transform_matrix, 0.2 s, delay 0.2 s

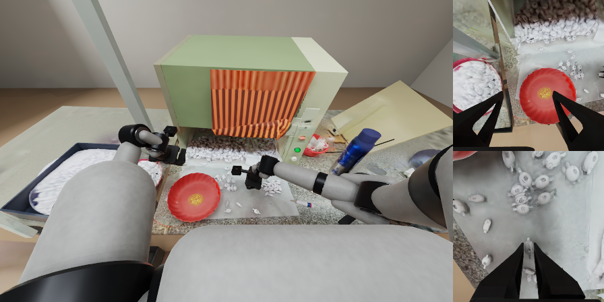R 458 -53 45, 7 20 -98, 97 -26 1, 18. L 481 280 217, 42 -7 -90, -17 -99 0, 89. Base. Camera 64 58 699, 70 0 -72, 0 -100 0
right matrix: 0.250 0.966 0.066 0.458 0.946 -0.258 0.198 -0.053 0.208 0.013 -0.978 0.045; gripper: 0.018
left matrix: 0.891 -0.171 0.421 0.481 -0.155 -0.985 -0.074 0.280 0.427 0.001 -0.904 0.217; gripper: 0.089
base: 0.000 0.000 0.000

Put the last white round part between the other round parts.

right matrix: 0.217 0.974 0.062 0.441 0.953 -0.225 0.203 -0.044 0.212 0.015 -0.977 0.052; gripper: 0.011
left matrix: 0.890 -0.172 0.422 0.481 -0.155 -0.985 -0.076 0.280 0.429 0.002 -0.904 0.217; gripper: 0.090
base: 0.000 0.000 -0.001
